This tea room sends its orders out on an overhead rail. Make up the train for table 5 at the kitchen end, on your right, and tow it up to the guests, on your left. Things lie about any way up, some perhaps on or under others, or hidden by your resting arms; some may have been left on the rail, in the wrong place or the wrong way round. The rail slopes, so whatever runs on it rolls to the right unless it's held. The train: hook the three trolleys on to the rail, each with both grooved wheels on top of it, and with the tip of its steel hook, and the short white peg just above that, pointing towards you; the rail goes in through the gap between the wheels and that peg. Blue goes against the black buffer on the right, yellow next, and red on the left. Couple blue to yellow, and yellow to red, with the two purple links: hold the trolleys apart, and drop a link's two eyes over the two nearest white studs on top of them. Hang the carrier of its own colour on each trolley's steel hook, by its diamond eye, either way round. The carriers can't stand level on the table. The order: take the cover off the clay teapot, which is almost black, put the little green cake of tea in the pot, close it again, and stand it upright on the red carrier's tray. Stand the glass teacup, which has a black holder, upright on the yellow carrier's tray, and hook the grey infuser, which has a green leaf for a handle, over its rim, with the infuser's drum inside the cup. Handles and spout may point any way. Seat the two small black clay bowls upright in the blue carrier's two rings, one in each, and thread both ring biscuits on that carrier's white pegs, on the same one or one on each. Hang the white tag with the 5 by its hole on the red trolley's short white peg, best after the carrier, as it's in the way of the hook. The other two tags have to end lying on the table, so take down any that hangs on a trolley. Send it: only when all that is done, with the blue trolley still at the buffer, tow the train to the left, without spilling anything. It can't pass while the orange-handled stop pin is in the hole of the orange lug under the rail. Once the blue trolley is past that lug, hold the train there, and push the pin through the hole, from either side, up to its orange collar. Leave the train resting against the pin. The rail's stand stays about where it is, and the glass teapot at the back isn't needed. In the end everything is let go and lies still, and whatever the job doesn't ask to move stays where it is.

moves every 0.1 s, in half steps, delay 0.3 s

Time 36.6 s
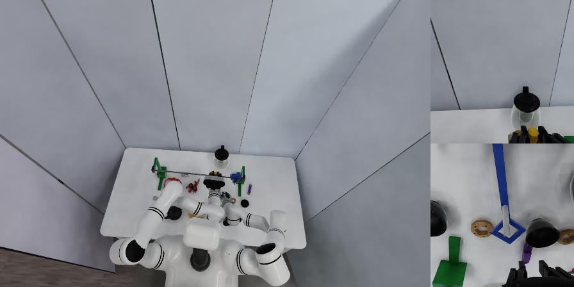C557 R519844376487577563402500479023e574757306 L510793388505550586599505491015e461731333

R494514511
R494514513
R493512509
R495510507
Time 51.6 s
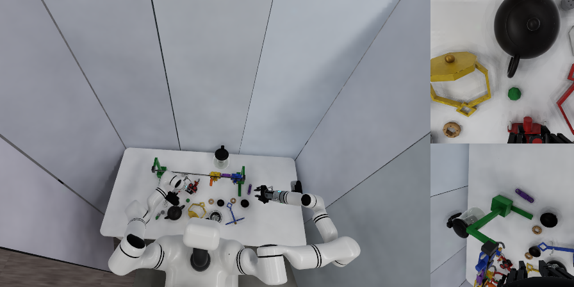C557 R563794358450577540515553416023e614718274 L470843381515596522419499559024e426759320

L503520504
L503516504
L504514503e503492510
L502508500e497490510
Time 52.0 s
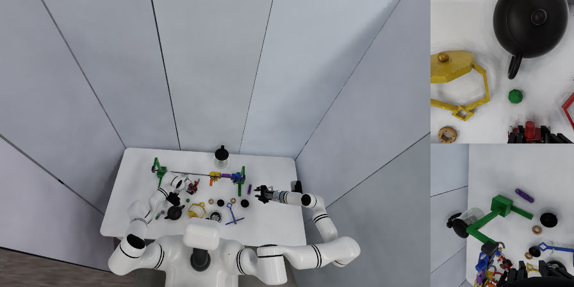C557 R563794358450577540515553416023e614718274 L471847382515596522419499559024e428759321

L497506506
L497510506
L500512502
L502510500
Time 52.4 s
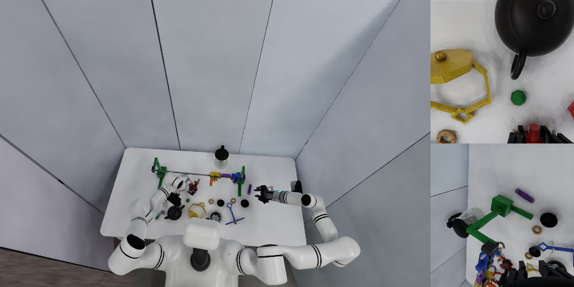C557 R563794358450577540515553416023e614718274 L472849382516596522419500559024e429758322

L500504500498500500476
L500500500498500500476
L500500502500500500486
L498500502500500500485
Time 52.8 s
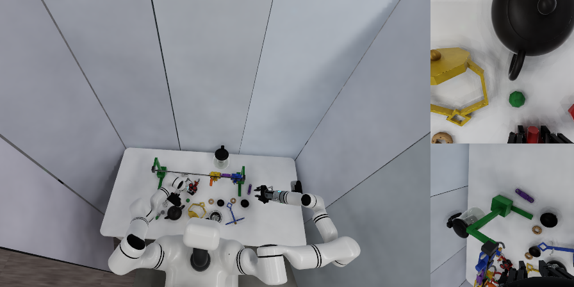C557 R563794358450577540515553416023e614718274 L471851383515596522419500559019e430758322

L498500502500500500485
hold
hold
hold
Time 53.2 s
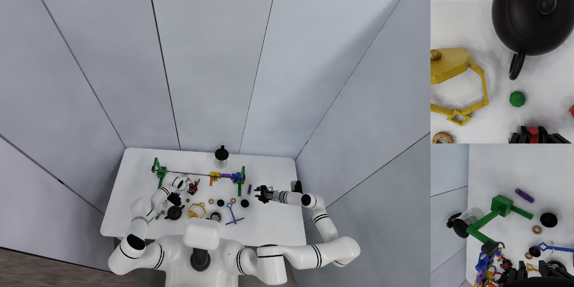C557 R563794358450577540515553416023e614718274 L472851383516596521419500559015e430757323

hold
R499506504496508499504 L500488500
R501512506492516501500 L500476498
R499518508488520502500 L500462498506506503490
R500522512484526502500 L497456496510512503490
R500524514484528502500 L495450491513520506490
R500522516486528502500 L491448489517524508490
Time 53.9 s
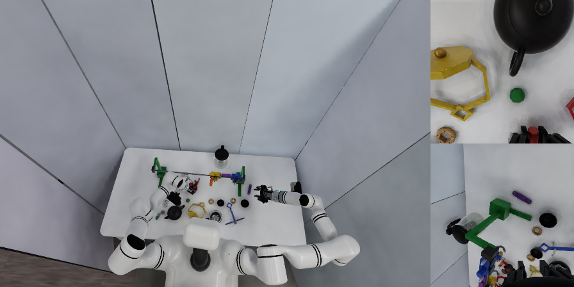C557 R563797359453579540504547412026e614717276 L472846383515596522420499560015e428757322

R500524514485530504500 L496448487521526511490
R498524516485530504500e495508526 L494450487522528513490
R498526514486530502500e492512527 L494448487522530513490
R498528514486530502500 L492448487522528513490
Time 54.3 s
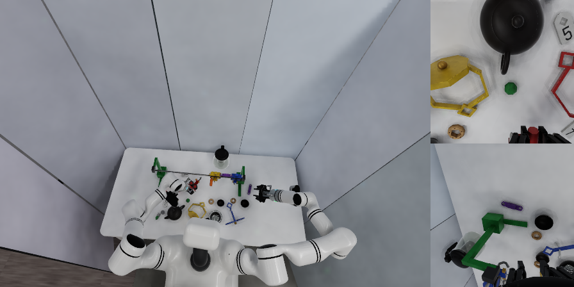C557 R564802361459582540484537408026e613716281 L472837381515594530430489570015e421758320

R496526514486530502500 L494448487522528515490
R498524516488532502500 L496448487522528517490
R500524516490532503500 L495446489522526517490
R500526516490530503500 L496446487522526519490
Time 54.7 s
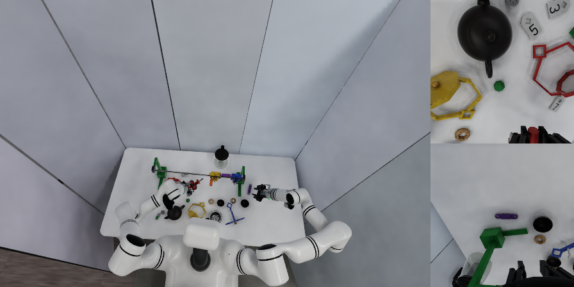C557 R564807364467586539460525412026e612717286 L471826379514590542448471580015e414757318

R498528516488532502500 L495448489522526519490
R498528514488534502500 L497446492522528519490e492494503
R498528514490532503500 L494446499523526521490e494494503
R500528512492532503500 L494450503524522519490
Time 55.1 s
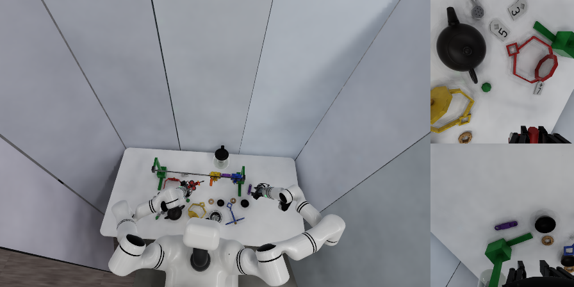C557 R564813368475588539438516423026e610719292 L471815376512584553469453582015e411755318

R498528512492534503500 L494450511526522520490
R498528512492534503500 L494450517528520520490
R498528512492532501500 L495450522528518520490
R498530512492534501500 L495450522527520522490
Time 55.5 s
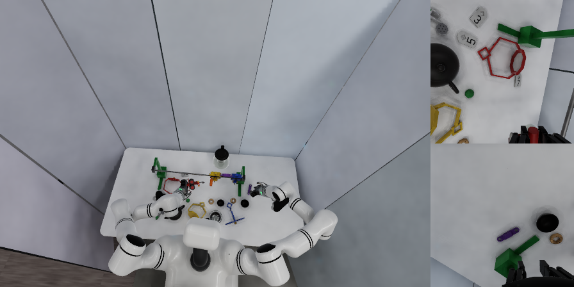C557 R565818371482591538420509441026e606723298 L470805376511576564492437577015e409753319

R496528514494534503500 L495450522527518522490
R496528512494534503500 L493450521527516524490e499492506
R498528512494536501500 L497454526527516526490e505494507
R496528514496534501500 L501458526525514524490
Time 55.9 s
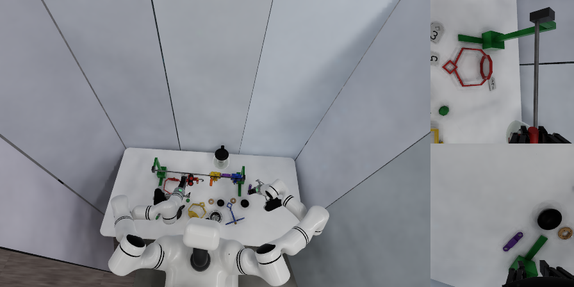C557 R565824374491593536406504467026e601729303 L468794380510563577516422561015e409749322

R496526514498534502500 L504462531523514527490
R498528512498536502500 L505464535520512531490
R496528514498536502500 L511466538518512533490
R496528514498534502500 L513468538518510533490
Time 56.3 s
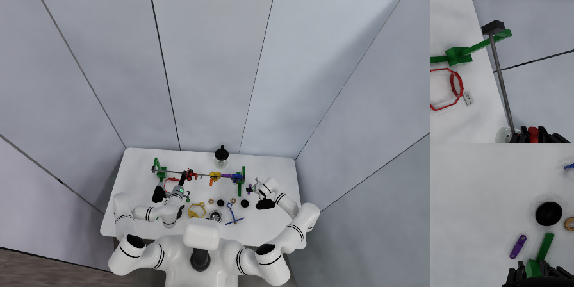C557 R565830377499594535400501494026e595735308 L468786386509550586538418544015e410747325

R496532516500530502500 L513468538518510533490
R498536516500526502500 L513468538518510533490e526490516
R496536514500516500500 L514472534518508533490e529496512
R494534513500510500500 L516480528516508532490
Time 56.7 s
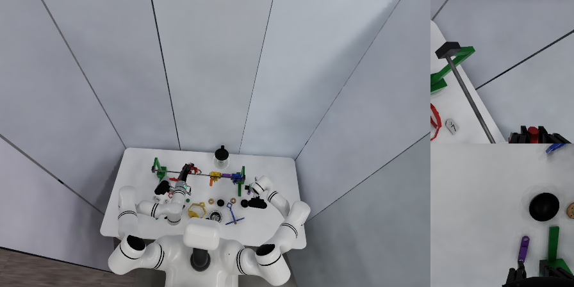C557 R566835379506594533401500517026e589740311 L470780393505542591557424532015e415743330

R495522507 L519490521512512534490
R496506501 L518494515507514535490
L519504509505514535490
L517508506505514535490e514506500
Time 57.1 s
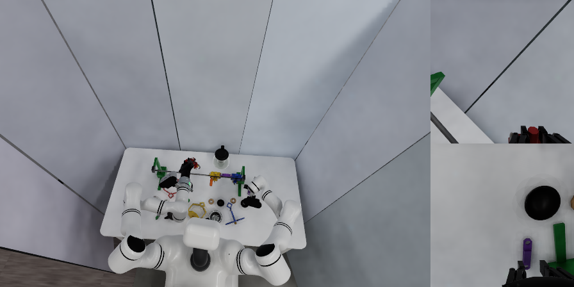C557 R566842382510594532404500529026e583744313 L472776399502532595577439519015e420741333

L520512503503514535490e513514496
L520514503504512533490
L520514503505512535490
L522512503505514535490
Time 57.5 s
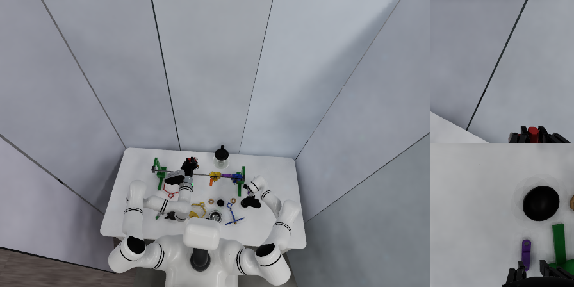C557 R565842382509594532404500529026e582744313 L476777401504529596593464507015e424739335

L520512503504514533490e509516493
L518514504506512533490e506526489
L512522502503508523490
L510524499502506514490
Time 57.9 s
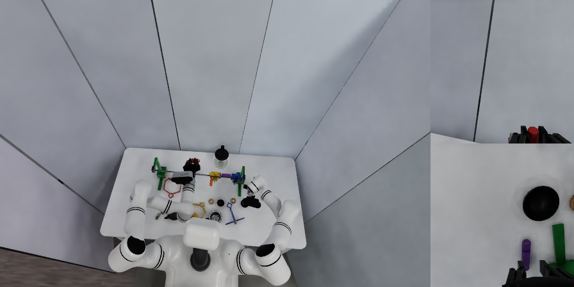C557 R566842382510594532404500529026e582744313 L480780402506527596599490497015e428739335

L506518499503504510490e500526486
L506510499501502506490e494530483
L500512498
L500512498
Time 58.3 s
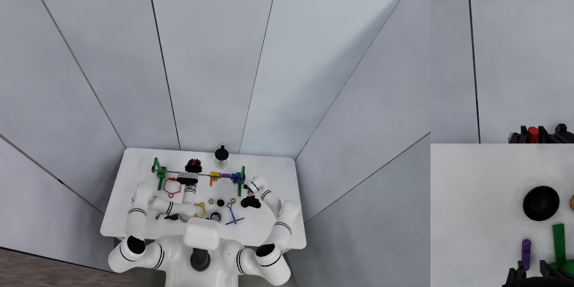C557 R566842382510594532404500529026e582744313 L481784403507526596600503492015e429742333

L500512498
L500512500500502502490e492524483
L500512500e491528479
L498512498
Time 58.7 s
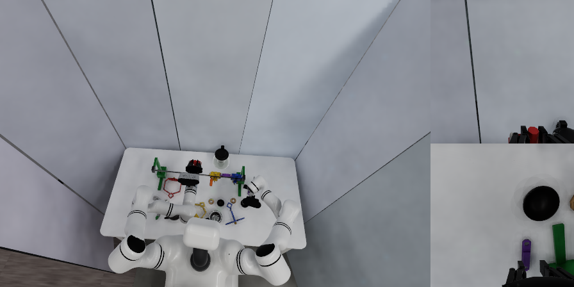C557 R566842382510594532404500529026e582744313 L482786402507526596600504492015e428747331

L500506498
hold
hold
hold
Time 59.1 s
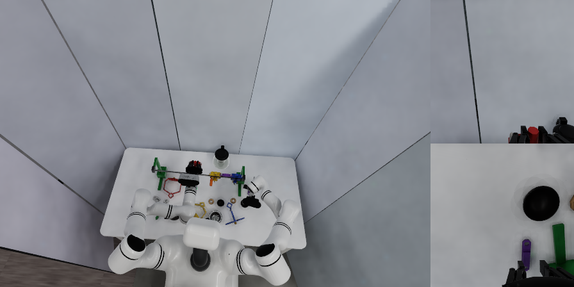C557 R566842382510594532404500529026e582744313 L482788403507526596599505491015e426750329

L499500492
L498500482
L499500474
L500500472e493526477
L498500469e492530473
L498504469
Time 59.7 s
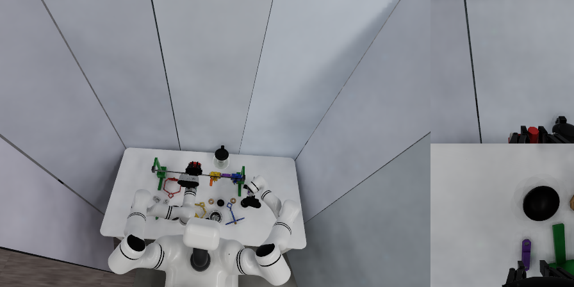C557 R566842382510594532404500529026e582744313 L481788400507526596599505491015e426751328

R503514504 L498502471
R505526509 L499502474
R497520506 L500502484e495520479
R491518505 L499506492e495520479
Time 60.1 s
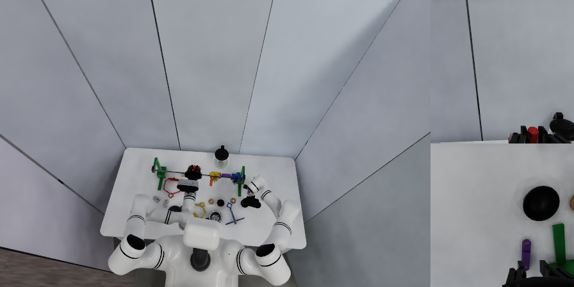C557 R566843383510594532404500529026e582744314 L481788394507526596599505491015e425755324

R497520508 L499510494
R497520506 L501508494
R495516505 L503506496
R495512505 L500506498
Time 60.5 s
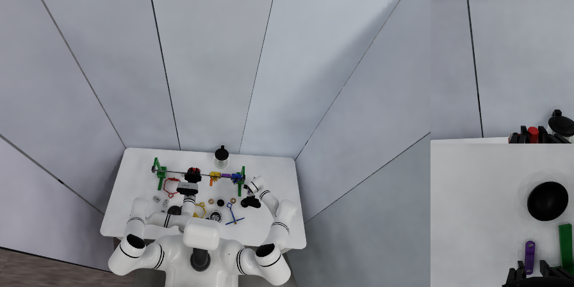C557 R567847384510594532404501529026e579746314 L481789392507526596600505491015e424758321

R496508503 Le496514483
R493508505 L500504498e494516481
R497510504 L500508498
R497510506 L500510498
